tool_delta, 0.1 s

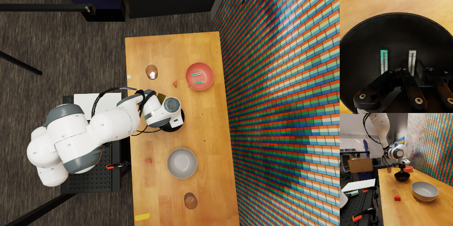R 15 1225 130, 0 100 0, 40 0 92, 24. Camera 1246, 1 99 11, 100 -1 0

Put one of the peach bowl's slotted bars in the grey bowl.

R501500488500500501499
